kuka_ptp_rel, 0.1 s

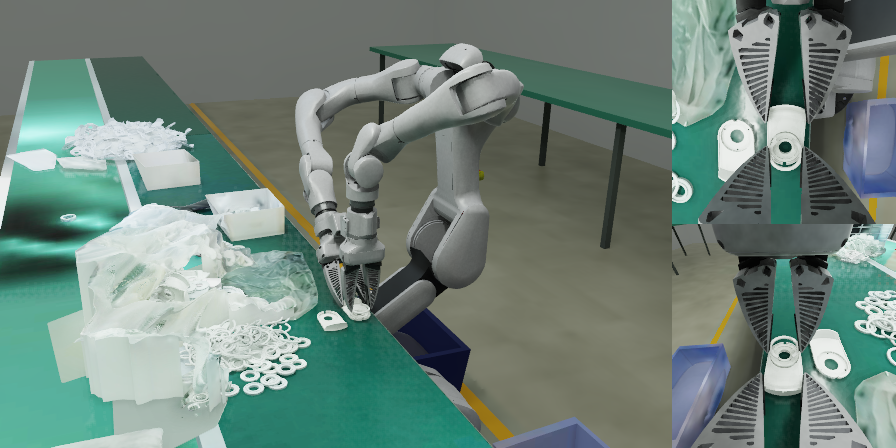R joints -10 -39 -109 -112 59 -19 10, 371 180 21, 1 77 -64, 100 -1 0, 50. L joints -38 57 143 -132 -47 54 -33, 373 238 37, 1 0 -100, -100 1 -1, 41. Camera 968 1682 810, -33 -88 -34, -94 35 0

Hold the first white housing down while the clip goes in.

R: GRIP(45.8)
L: PTP_REL {A1 -0.03, A2 -0.02, A3 0.06, A4 0.02, A5 0.00, A6 -0.04, A7 0.02}
L: GRIP(28.7)
